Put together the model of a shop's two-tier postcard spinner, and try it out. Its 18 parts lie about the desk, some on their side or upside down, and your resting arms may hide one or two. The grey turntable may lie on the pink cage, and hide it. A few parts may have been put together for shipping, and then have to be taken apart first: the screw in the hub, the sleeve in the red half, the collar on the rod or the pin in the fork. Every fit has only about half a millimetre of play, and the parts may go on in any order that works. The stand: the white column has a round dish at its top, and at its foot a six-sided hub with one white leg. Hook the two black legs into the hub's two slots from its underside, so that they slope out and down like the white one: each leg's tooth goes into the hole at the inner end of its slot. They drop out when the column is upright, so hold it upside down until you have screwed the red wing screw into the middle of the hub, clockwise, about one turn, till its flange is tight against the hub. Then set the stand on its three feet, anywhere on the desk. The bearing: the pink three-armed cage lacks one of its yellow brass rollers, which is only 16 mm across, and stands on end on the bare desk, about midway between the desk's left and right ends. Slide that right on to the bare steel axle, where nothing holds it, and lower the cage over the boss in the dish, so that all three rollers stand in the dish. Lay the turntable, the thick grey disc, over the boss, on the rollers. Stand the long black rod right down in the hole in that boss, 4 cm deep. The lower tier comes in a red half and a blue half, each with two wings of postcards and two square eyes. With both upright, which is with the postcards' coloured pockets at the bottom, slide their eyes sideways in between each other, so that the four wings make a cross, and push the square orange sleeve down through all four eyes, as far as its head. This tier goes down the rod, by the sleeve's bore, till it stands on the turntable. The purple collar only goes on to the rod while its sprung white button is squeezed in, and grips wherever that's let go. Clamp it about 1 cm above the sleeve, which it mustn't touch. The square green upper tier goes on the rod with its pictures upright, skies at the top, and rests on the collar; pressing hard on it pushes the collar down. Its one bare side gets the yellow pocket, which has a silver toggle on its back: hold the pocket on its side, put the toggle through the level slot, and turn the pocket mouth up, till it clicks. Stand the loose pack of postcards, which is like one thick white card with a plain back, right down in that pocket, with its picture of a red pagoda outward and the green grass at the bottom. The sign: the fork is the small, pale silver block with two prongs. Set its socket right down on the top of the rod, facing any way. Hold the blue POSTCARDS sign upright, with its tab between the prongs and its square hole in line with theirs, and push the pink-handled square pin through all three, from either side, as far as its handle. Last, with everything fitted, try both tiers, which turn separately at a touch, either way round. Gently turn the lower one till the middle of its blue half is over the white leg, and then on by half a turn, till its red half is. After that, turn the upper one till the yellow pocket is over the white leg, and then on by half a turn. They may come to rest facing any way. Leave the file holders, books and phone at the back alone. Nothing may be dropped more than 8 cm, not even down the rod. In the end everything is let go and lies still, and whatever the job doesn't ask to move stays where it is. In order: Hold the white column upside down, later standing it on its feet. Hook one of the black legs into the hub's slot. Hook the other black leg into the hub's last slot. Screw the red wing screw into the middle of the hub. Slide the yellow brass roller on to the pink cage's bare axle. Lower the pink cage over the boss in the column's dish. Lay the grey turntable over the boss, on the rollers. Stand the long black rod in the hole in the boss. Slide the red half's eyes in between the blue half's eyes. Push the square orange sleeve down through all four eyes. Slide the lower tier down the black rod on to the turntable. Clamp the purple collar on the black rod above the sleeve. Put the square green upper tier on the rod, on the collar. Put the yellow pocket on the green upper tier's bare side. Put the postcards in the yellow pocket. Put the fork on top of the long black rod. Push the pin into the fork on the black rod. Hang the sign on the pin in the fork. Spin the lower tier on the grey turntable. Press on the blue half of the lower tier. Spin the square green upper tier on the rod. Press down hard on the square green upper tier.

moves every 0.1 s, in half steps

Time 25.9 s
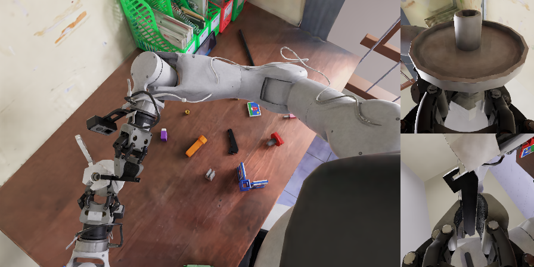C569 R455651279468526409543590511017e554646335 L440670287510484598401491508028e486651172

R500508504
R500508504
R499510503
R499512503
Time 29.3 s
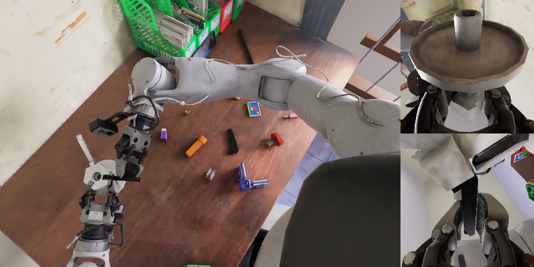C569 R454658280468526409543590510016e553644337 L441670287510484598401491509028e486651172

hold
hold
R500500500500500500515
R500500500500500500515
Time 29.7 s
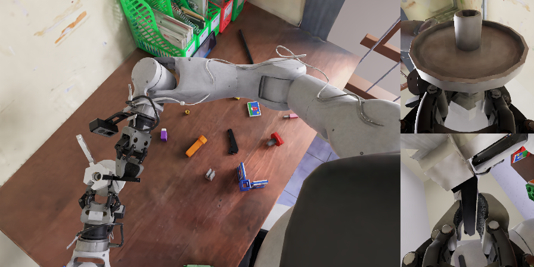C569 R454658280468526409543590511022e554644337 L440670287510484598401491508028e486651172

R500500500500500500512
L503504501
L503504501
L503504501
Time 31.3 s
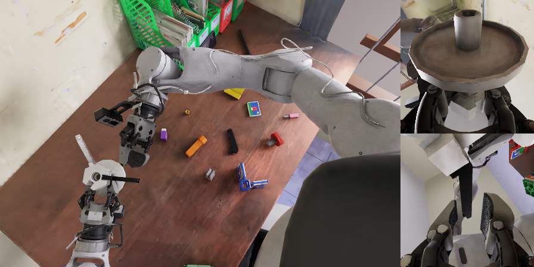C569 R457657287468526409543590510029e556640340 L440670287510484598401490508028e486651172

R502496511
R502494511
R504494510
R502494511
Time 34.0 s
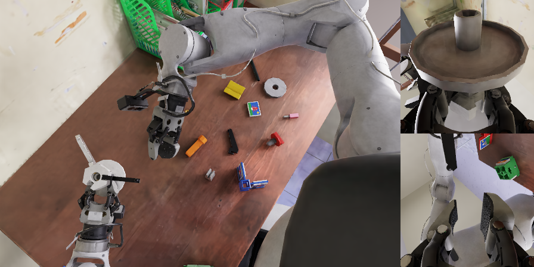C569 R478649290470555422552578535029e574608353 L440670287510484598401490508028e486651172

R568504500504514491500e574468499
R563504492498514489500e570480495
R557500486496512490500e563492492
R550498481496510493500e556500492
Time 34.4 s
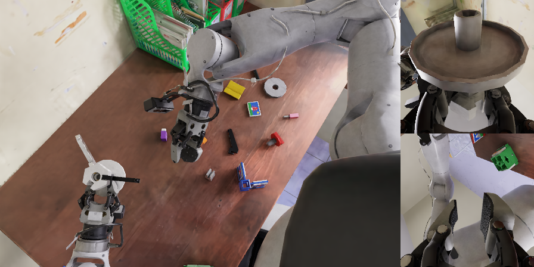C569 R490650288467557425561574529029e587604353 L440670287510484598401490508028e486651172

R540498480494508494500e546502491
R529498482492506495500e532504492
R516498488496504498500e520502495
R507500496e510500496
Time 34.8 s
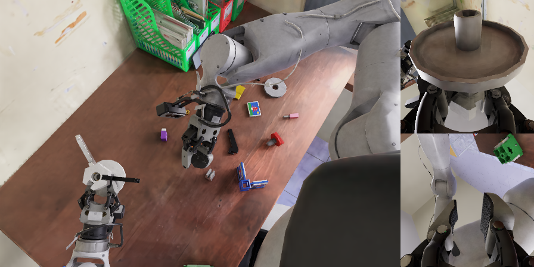C569 R495649284466555424564573524029e593605351 L440670287510484598401490508028e486651172

hold
hold
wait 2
R500504500e500500500
R498516497502504496500e494498501
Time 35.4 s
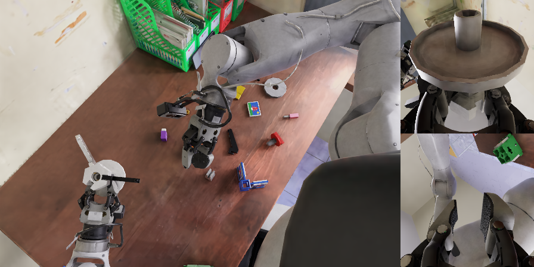C569 R495650285465555424564573524029e593605352 L440670287510484598401490508028e486651172

R497534495505506492500e488496503
R499550494507506489500e480494505
R501566494511506484500e474490507
R506582499515508482500e466484507
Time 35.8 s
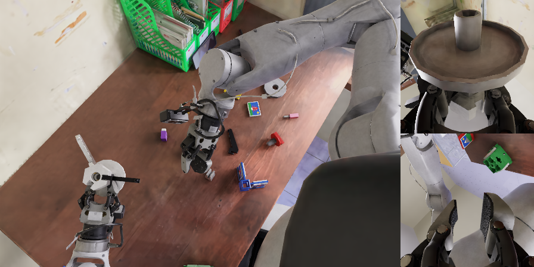C569 R495662284466563430572565524029e590604352 L440670287510484598401490508028e486651172

R516594507520510479500e466480507
R526600519525510475500e467476504
R537604534530510472500e467472504
R549606550534512472500e469466503
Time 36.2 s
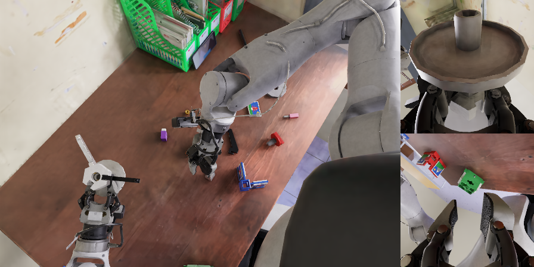C569 R500683290474580447584546528029e583599353 L440670287510484598401490508028e486651172

R561602566537514473500e472462501
R571592581540512473500e477460497
R574578593541512475500e481460495
R578564600541512475500e483460496
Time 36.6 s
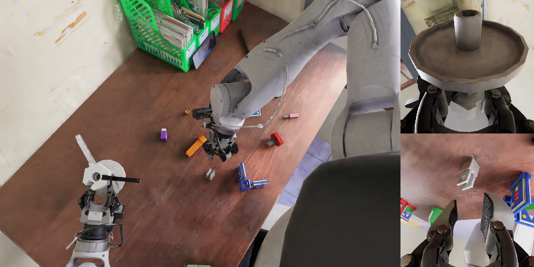C569 R515701308486596474594521528029e579592353 L440670287510484598401490508028e486651172

R579548602537510477500e489462493
R574532593532508480500e491464494
R562520582530508484500e494470494
R549510564523506488500e497478495
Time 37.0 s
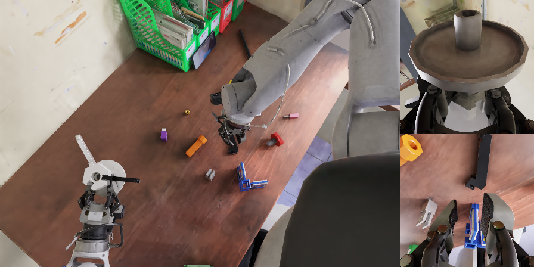C569 R529707325498600497597503524029e578586352 L440670287510484598401490508028e486651172

R529504536512504493500e498486497
R512502516e499494498
R501500506
hold
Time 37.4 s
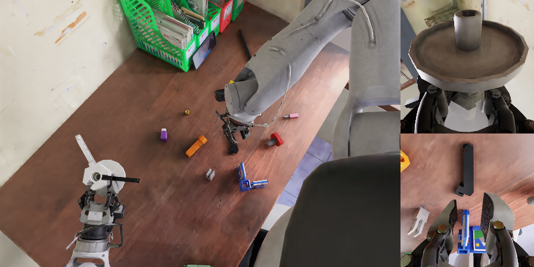C569 R531708328501600500597500523029e577585351 L440670287510484598401490508028e486651172

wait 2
R499512503500500500510
R499524503500500500510
R500532500500500500506
R502532499e473514502
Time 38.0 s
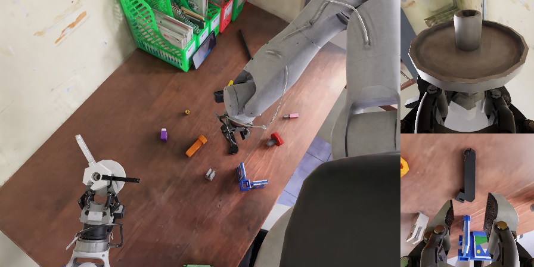C569 R531712329500600500597500523039e576587352 L440670287510484598401490508028e486651172

R503532501e471512502
R506532501
R504532500
R503526501
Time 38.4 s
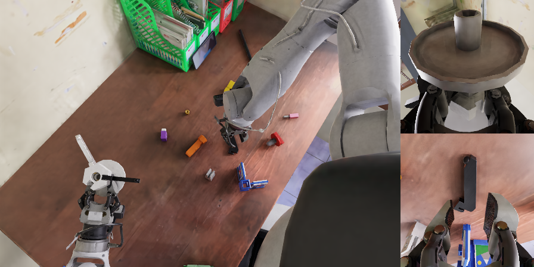C569 R531718329500600500597500523039e571590353 L440670287510484598401490508028e486651172

R503526501
R503528501
R504528500
R503524501
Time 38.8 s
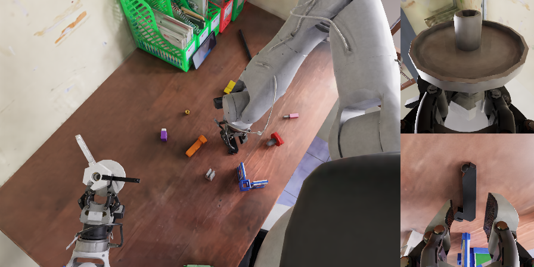C569 R531723329500600500597500523039e568593353 L440670287510484598401490508028e486651172

R502520499
R502514499
R502510499
R500504500502502499461
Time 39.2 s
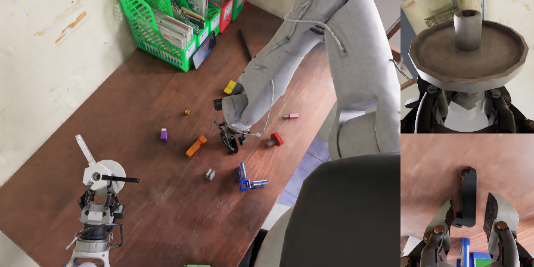C569 R531725329500600501597500523032e566595353 L440670287510484598401490508028e486651172

R500502500502502499461
R500500500500500500474
R502500499500498500485
R502500499500500500485
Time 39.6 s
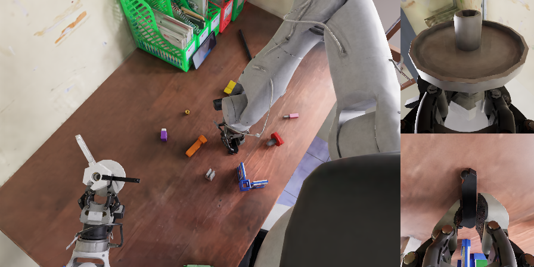C569 R531725329500600501597500523017e567594353 L440670287510484598401490508028e486651172

R502500499500500500485
R500452500
R500404500
R487428498
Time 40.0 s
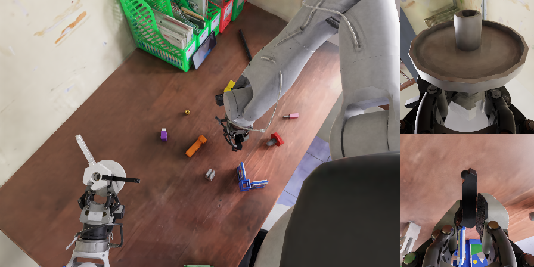C569 R532715329502600501597498523017e573590353 L440670287510484598401490508028e486651172

R483472499
R497498499
hold
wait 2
L517502508501504502490e500498507
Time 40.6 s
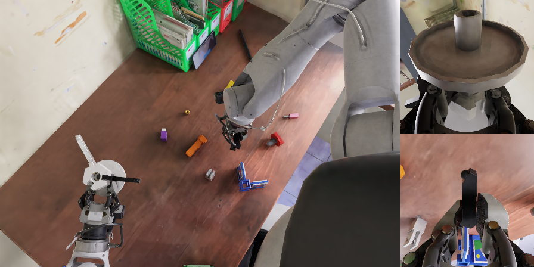C569 R531713329501600501597499523017e575588352 L441670287510484598401490509028e486651173

L562506528504516507490e500498519
L620512551507530512490e502498534
L676514561511544514490e505498546
L712520548512554516490e508498551
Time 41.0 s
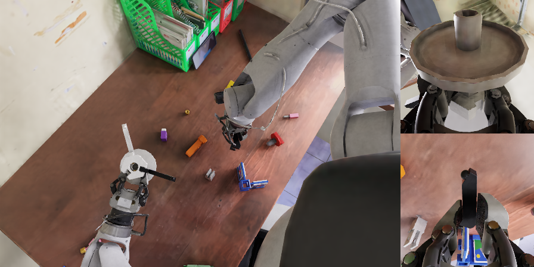C569 R531713329500600501597499523017e575588352 L467672295534479592407481530028e486651179

L724524524513560518490e510496550
L717526498513562518490e510494550
L687524476511556514490e510492543
L642522467508546509490e508494532
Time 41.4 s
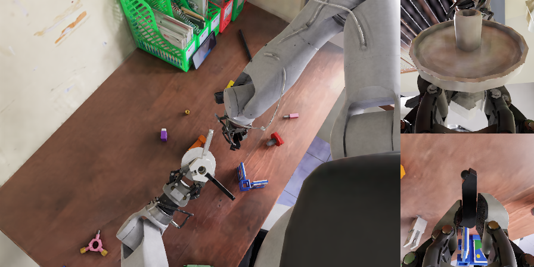C569 R531713329500600501597499523017e575588352 L508677293570477568429468562028e488650188

L586514475504530507490e505496523
L535504492502512503490e502496511
L506498499
hold
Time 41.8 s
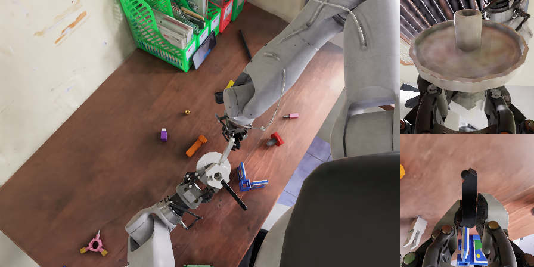C569 R531713329500600501597499523017e575588352 L515679291576478561435465568028e489650190

L501498502
L501498502
L500498504
L502498503
L501498502
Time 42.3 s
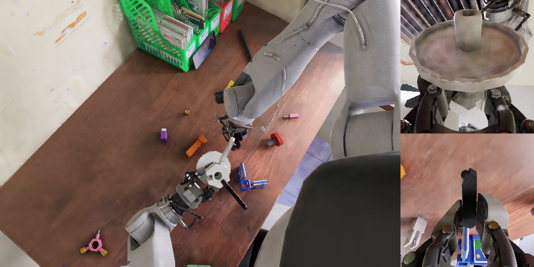C569 R531713329500600501597499523017e575588352 L515678291576477561435465568028e489650191

hold
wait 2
R488496500499500503490e497498499
R460490499495500510490e487492498
R418478496491498520490e476482496
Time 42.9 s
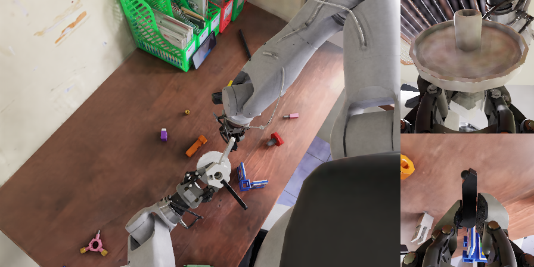C569 R526712328495600497597505523017e573587352 L515678291576477561435465568028e489650191

R379462497487494529490e464474491
R348446485483488537490e455468488
R328424472480480543490e447464483
R319402449475470548490e442462479
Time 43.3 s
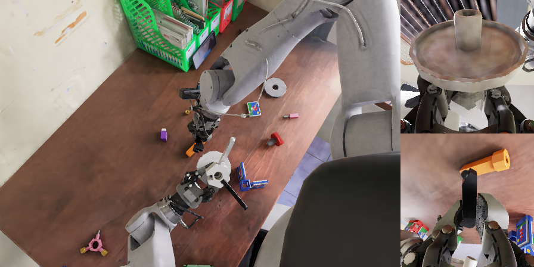C569 R494699321469593479589536529017e565581349 L515678292576477561435465568028e489650191

R326380426474460549490e439462474
R341366405474452549490e437462470
R367358387476446545490e438464468
R400360379478442541490e440468464
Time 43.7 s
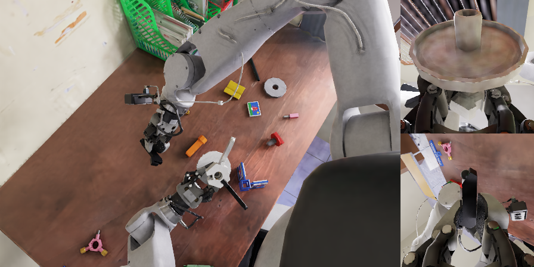C569 R464671300453571447557570544016e554574344 L515678292576477561435465568028e489650191

R433370379483440537490e446472465
R461390390487442532490e451478467
R480412407490450525490e459482471
R494440433494464518490e469488477
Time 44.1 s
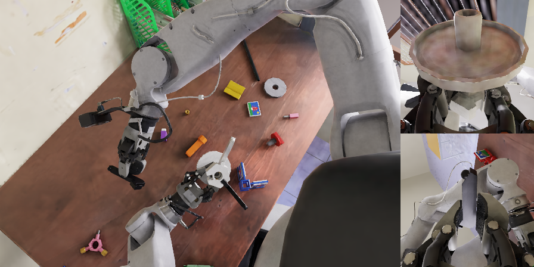C569 R458649279465556425522583551016e545570338 L515678292576477561435465568028e489650191

R496466460497478511490e482494485
R498488485499490503490e491498494
R498498497
hold
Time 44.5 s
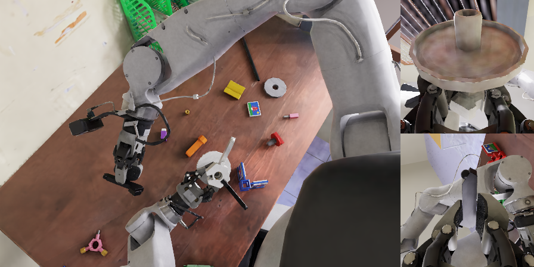C569 R458646275469554422515584552016e543569337 L515678292576477561435465568028e489650191

hold
hold
R505500492498496501490e499506503
R522500475493484507490e501522513
R547500457485468514490e505546527
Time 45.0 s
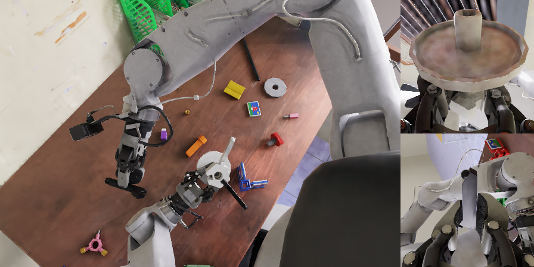C569 R461646272474551418507586551016e543572338 L515678292576477561435465568028e489650191

R571500452480456517490e509566537
R586502461479450523490e519580542
R593506480480448529490e529586543
R595518502487452532490e538588540
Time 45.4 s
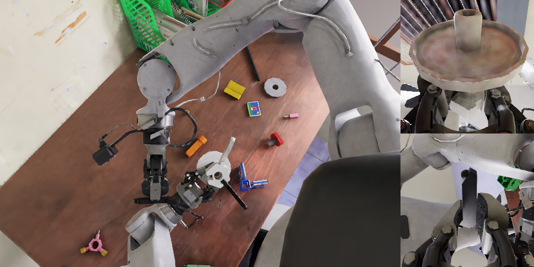C569 R479647266499539408474589537016e547587346 L515678292576477561435465568028e489650191

R592528523492456533490e547582534
R580538538497462533490e550572528
R563542546503472528490e548558520
R548538543505480520490e542544514
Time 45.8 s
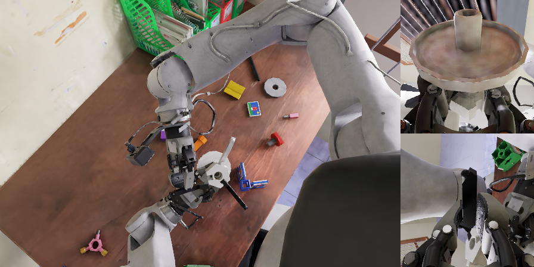C569 R495654273515541410446580527016e555599351 L515678292576477561435465568028e489650191

R528524527503490512490e526526508
R511510510e511510503
hold
hold
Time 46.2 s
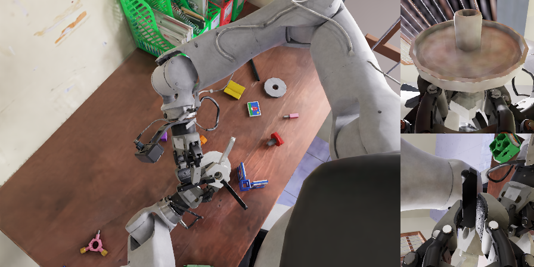C569 R498657275516543411443577527016e558602352 L515678292576477561435465568028e489650191

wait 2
R499502498500498500490
R496504498500494500490
R497508499
R498510501
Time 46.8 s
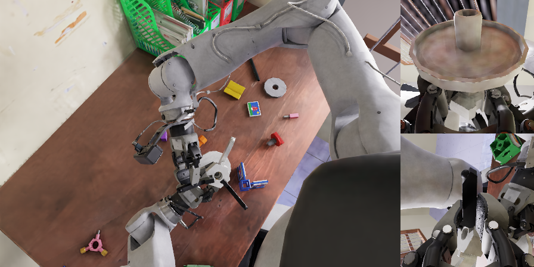C569 R497657275518542411442577525016e556602351 L515678292576477561435465568028e489650191

R500510504
R500510504
R500510504
R500512504
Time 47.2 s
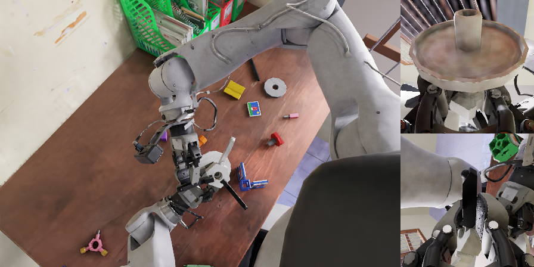C569 R497658276518542411442577525016e556603351 L515678292576477561435465568028e489650191

R500512504
R499512503e503516501
R499510503e503516501
R500510504
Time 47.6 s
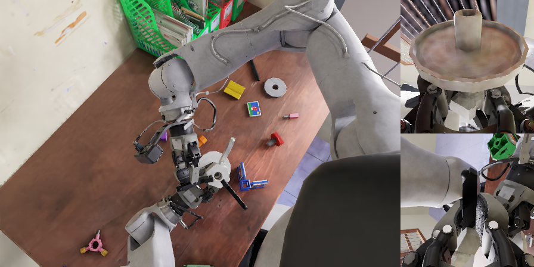C569 R497660276518542411442577525016e556605351 L515679291576477561435465568028e489650191

R500512504
R500510504
R503508505
R507506503
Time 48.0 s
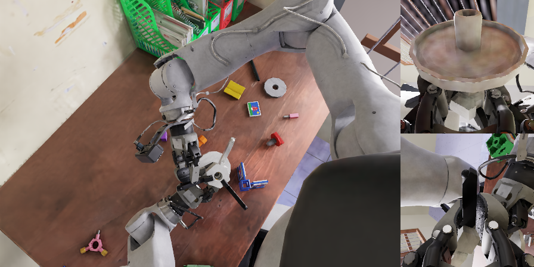C569 R497661277518542411442577525016e556605351 L515678291576477561435465568028e489650191

R509506504
R505508504
R505512504
R505512504
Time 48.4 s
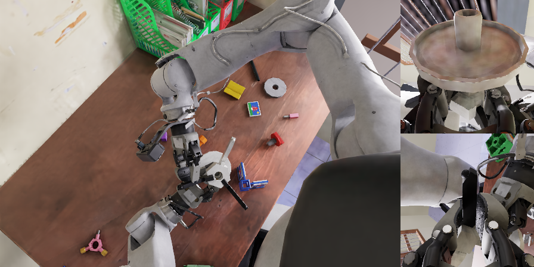C569 R497662278518542411441577525016e557606351 L515678292576477561435465568028e489650191

R503512505
R503514505
R502514503e503514501
R502512503e503516501
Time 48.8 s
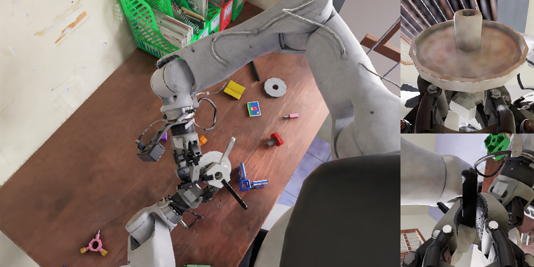C569 R497663278518542411441577525016e557607351 L515678292576477561435465568028e489650191

R502512503
R503514505
R504510502
R504510502
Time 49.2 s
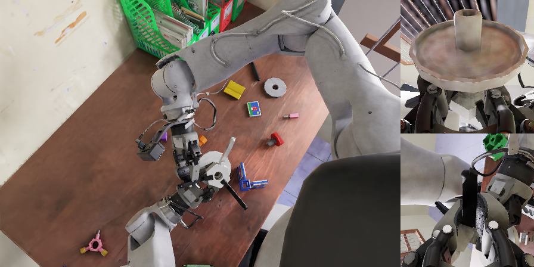C569 R497664279518542411442577525016e557608351 L515678291576477561435465568028e489650191

R503512505
R503514505
R502512503
R504510502
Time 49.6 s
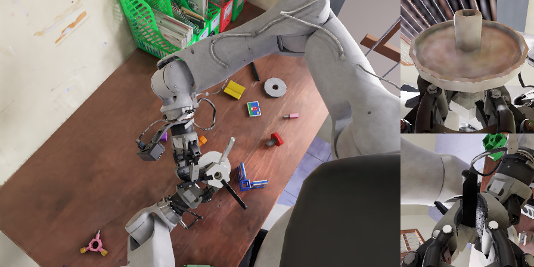C569 R497665279518542411441577524016e556608351 L515679291576478561435465568028e489650191

R505508504
R505508504
R505508504
R504508502
R500500500500500500490
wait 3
R500502500500500500515
R500502500500500500515
R501502502500500500512
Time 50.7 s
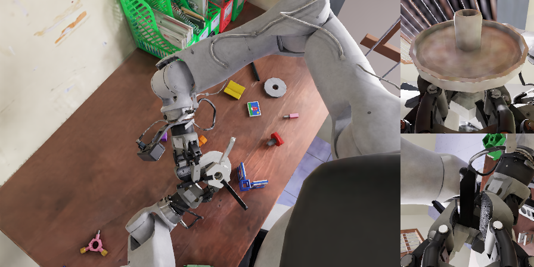C569 R497665279518542411441577524028e556608351 L515678291576476561435465568028e489650191

L498506501
L498506501
L500504500
L500504500
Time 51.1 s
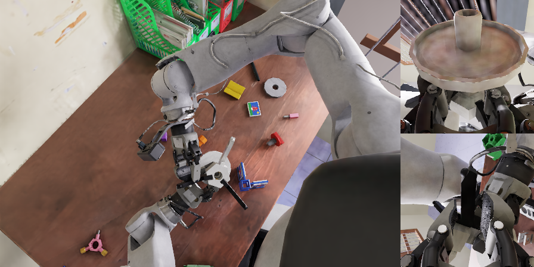C569 R497665279518542411441577524030e556608351 L515678292576477561435465568028e489650191

R498496508
R496492517
R494490520
R493488519
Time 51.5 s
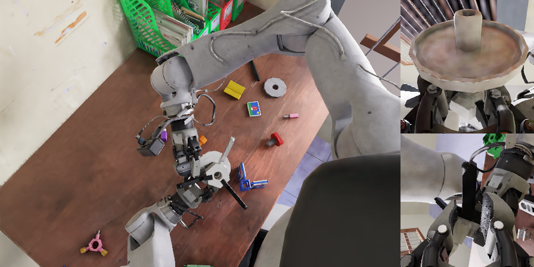C569 R497664282518541411442578524030e557608351 L515678292576477561435465568028e489650191

R493490516
R495490515
R496492512
R495492510
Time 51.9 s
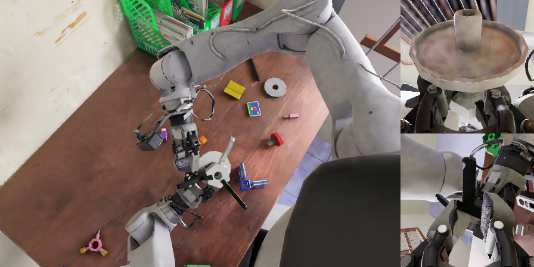C569 R496663284518542411442578524030e557608351 L515678292576477561435465568028e489650191

R495492510
R495492510
R495494510
R495494510
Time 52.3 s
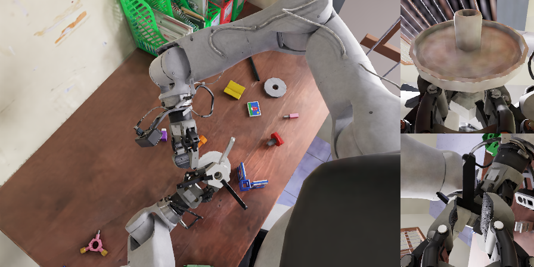C569 R496662286518542411442578524030e557607351 L515678292576477561435465568028e489650191

R495492508
R495492508
R495492508
R495494508
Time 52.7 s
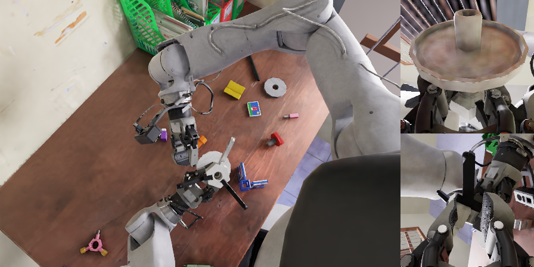C569 R496662288518542411442578524030e557607351 L515678292576477561435465568028e489650191

R495492508
R495492508
R494492509
R495492510
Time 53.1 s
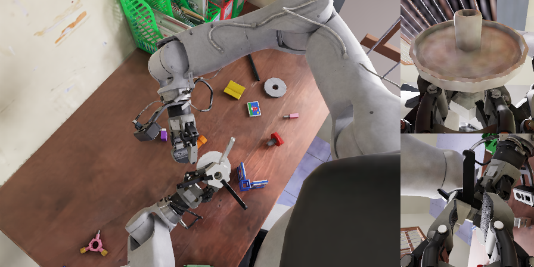C569 R495661289518542411442578524030e557607351 L515678292576477561435465568028e489650191

R495494508
R497496502
R497496499
R497496499
R497496499
R497496499
